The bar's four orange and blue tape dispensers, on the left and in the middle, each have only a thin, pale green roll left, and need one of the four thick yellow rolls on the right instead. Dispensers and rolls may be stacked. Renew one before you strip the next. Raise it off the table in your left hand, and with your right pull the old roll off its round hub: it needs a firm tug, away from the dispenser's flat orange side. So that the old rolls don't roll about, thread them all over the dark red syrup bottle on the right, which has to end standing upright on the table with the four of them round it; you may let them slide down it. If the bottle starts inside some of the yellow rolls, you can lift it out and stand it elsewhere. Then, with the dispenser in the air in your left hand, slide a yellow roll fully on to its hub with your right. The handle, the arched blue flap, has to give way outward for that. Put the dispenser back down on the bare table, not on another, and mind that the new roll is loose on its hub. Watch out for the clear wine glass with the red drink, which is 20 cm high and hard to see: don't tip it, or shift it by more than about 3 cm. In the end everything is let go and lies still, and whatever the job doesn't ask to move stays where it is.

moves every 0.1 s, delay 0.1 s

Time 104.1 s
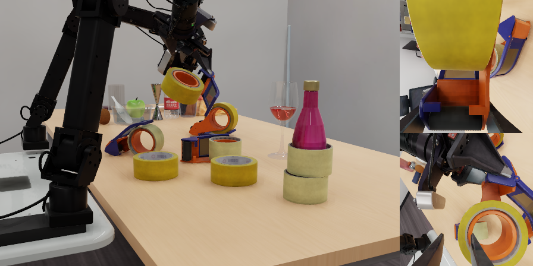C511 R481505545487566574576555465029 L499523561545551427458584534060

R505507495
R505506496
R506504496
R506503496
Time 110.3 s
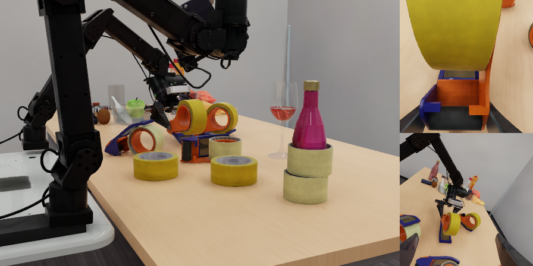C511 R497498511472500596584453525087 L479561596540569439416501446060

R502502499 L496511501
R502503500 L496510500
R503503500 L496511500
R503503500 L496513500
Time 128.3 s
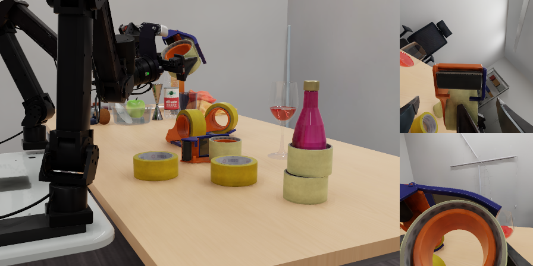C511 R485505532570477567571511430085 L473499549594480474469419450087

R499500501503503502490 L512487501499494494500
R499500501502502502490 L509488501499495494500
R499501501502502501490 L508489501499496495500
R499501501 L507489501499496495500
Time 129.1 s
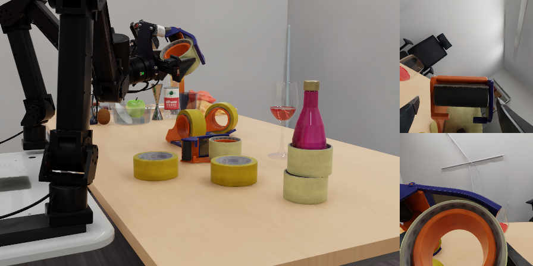C511 R485505532576477561564517425085 L481496548595474482469419450087

L500492502500498497500
R499501502 L499493502500499497500
R499501502 L499493502500499497500
L499493502500499497500
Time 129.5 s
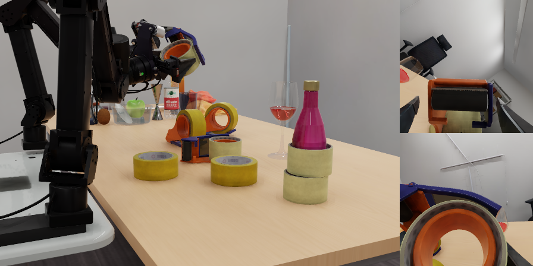C511 R485505532577477560564517425085 L481496548595474483469420450087

L499493502500498497500
L499495501
L500497501
hold
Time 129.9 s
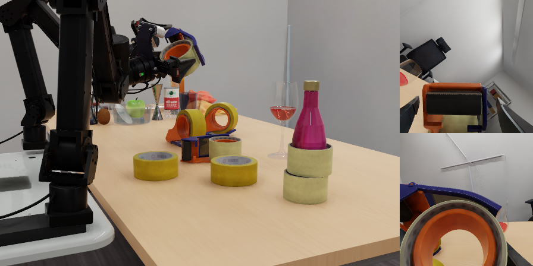C511 R485505532576477560564517425085 L481494548595472484468420449087

hold
hold
hold
L500500500500500500460
L500500500500500500460
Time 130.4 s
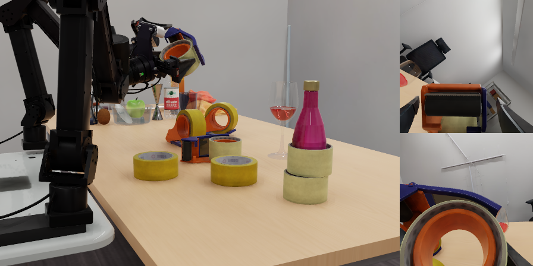C511 R485505532576477561564517425085 L481494548595471485467420449080

L500500500500500500460
L500500500500500500460
L500500500500500500460
L500500500500500500460
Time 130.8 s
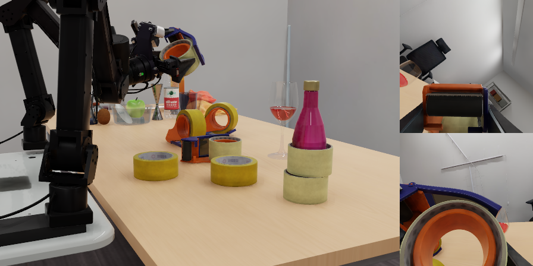C511 R485505532576477561565517426085 L481494549595471485468420449060

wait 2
R499494497
R497489495
R495481492500501499490
R493475490501502498490 L500503501
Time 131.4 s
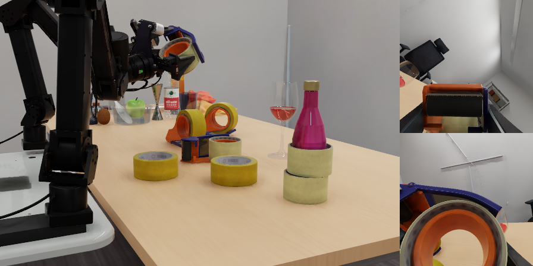C511 R484503531576478561564516425085 L481493548594469484466421450060

R491471488502501498490 L501506502
R491469487503500498490 L503510504501498504490
R491470487504499498490 L505513506502497505490
R492472489506499498490 L506515508502495506490
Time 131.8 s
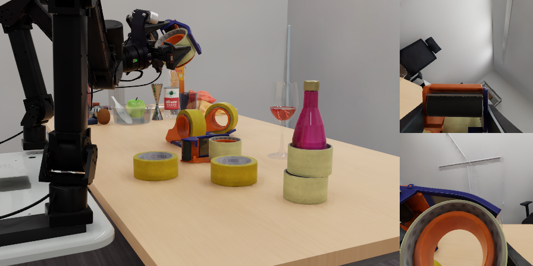C511 R482496528577478560563514424085 L480492548593468483464421451060

R496485492 L499501497
R497496495497501500490 L495484495498503494490
R498497495497501500490 L496485497498503494490
R499498495497501501490 L498490498498502496490
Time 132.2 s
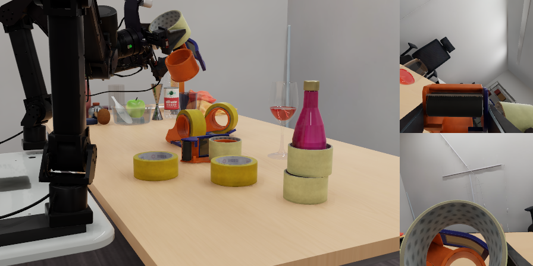C511 R479488525576473559565517426085 L481496549595474486470420448060

R499499496497501501490 L499494499
R498498496497502501490 L500498500
R498498496
R500500497
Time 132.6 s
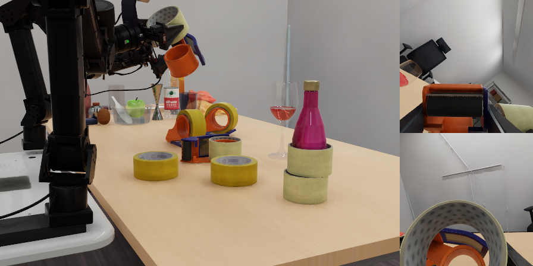C511 R478486523576473559564517425085 L481494549595472485468420449060

R501503498
R502504499
R502504499
R501504499
R501504500
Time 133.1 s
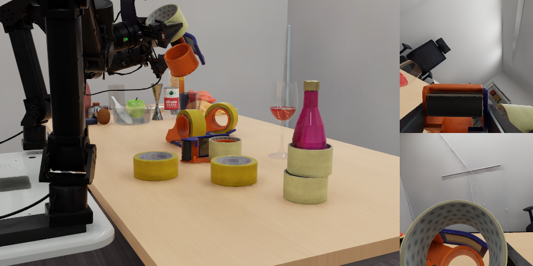C511 R478485523576474559564517425085 L481494549595471485467420449060

R501503500
R501502500
hold
hold
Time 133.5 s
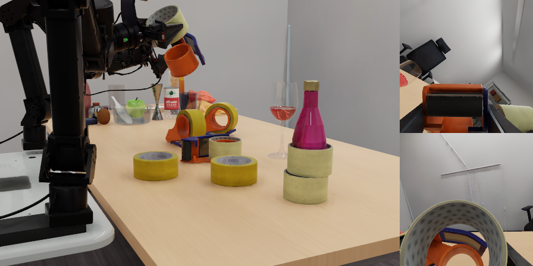C511 R478486523577475559563516424085 L481494549595471485468420449060

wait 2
R511502490498501502490
R522504481496502504490
R528506476495503506490
R527509479494501506490
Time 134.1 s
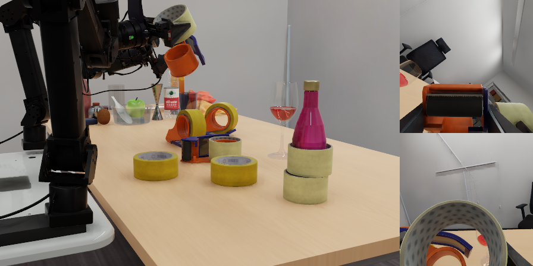C511 R484486517580479557560516422085 L481494549595471485468420449060

R527510480493501506490
R518508487495500505490
R518508486495500505490
R522506483495501506490
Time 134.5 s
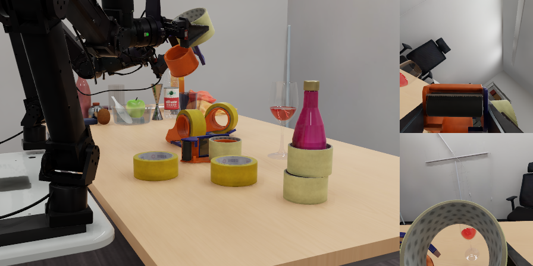C511 R494488509583489555556513419085 L481494549595471485468420449060

R527505478495503507490
R518504485496501505490
R518506486496500505490
R523505482496501506490
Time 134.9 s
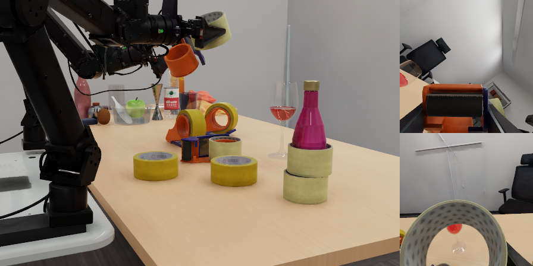C511 R503490501585498553553511416085 L481494549595471485468420449060

R528504477496503506490
R519503485497501505490
R518503486496501505490
R523503481496501506490
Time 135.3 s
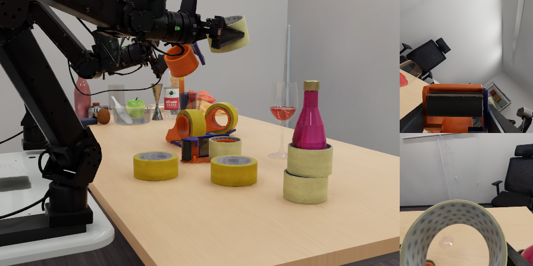C511 R512492493587508549549510413085 L481494549595471485468420449060

R528503476496503506490
R519504485497501505490
R519504486496501505490
R524503482496501505490
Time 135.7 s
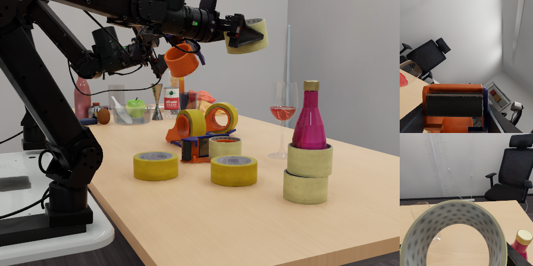C511 R521494485587517546545508411085 L481494549595471485468420449060

R528504477495503505490
R519503486496501504490
R519503486496501504490
R524502481495501505490
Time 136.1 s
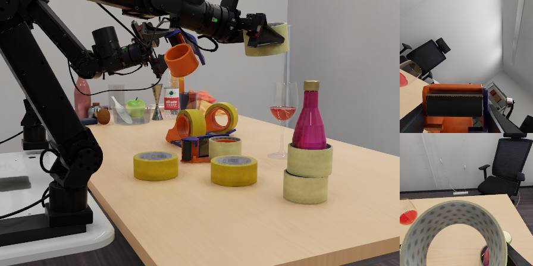C511 R530496477588525541541506409085 L481494549595471485468420449060

R527503477495503505490
R519503485496501504490
R515505489497500503490
R514505490497500502490
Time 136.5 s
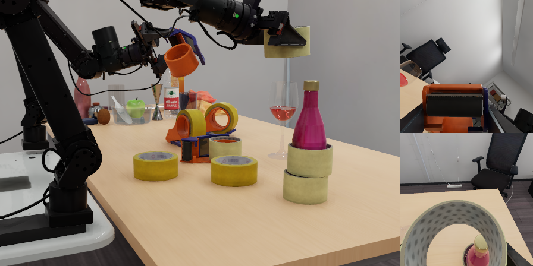C511 R539498469587533537538504408085 L481494549595471485468420449060

R514505490497501502490
R511503493
R509502494499501501490
R508501495
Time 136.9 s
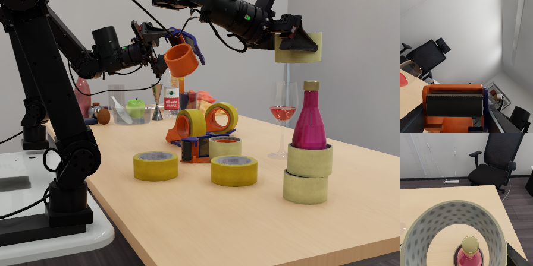C511 R543500466586537535537502407085 L481494549595471485468420449060

R507500496499500501490
R507500497
R507500497499500500490
R507501496
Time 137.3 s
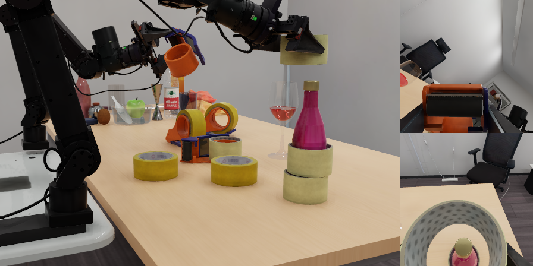C511 R545501464586539534536501407085 L481494549595471485468420449060

R504499498
R503497500
R502497501
R502497501
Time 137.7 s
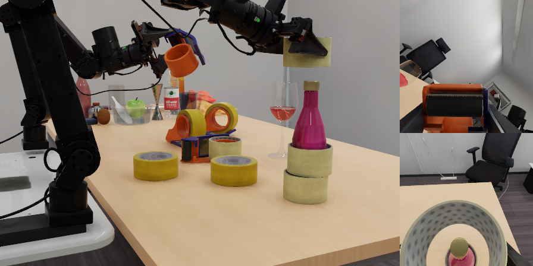C511 R546502463585540533536501407085 L481494549595471485468420449060

R502497501
R502497501
R502497501
R501497500
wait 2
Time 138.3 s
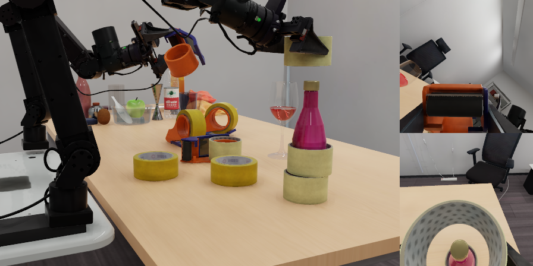C511 R547502463586539533536501407085 L481494549595471485468420449060

hold
R505508502499501503490
R510516504498501505490
R508530502498501505490
R503538501499500503490
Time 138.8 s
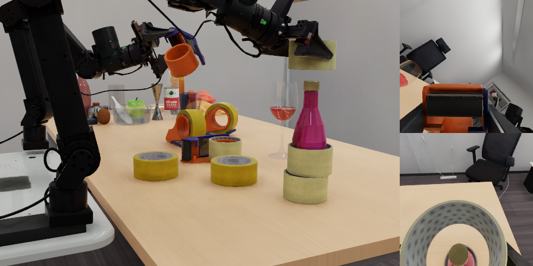C511 R549505464585542533536501407085 L481494549595471485468420449060

R501527500
R501523500
R501522501
R500526501
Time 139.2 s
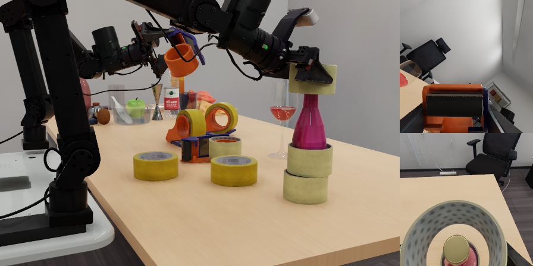C511 R549516464584543533536501407085 L481494549595471485468420449060

R500517500
R500512500
R500512500
R499515500
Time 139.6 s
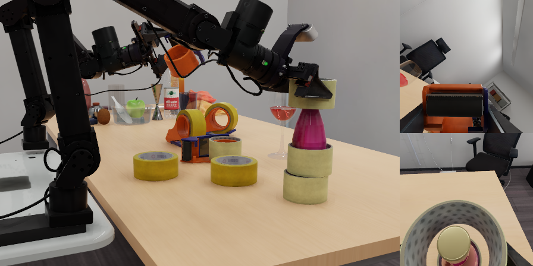C511 R550522464584543533536501407085 L481494549595471485468420449060

R499513500
R499511500
R499511500
R499511500
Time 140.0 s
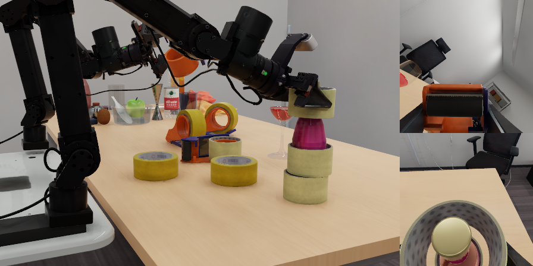C511 R550526464584543533536501407085 L481494549595471485468420449060

R499511500
R499509500
R499506500
R498503500
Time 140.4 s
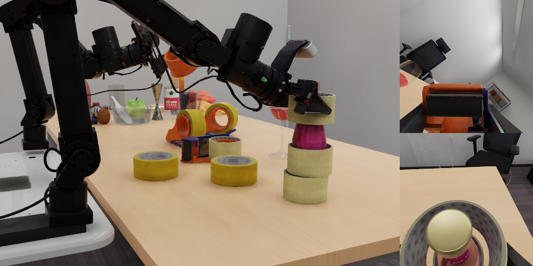C511 R550528464584543533536501407085 L481494549595471485468420449060

R498503500
R498504500
R499502499
hold
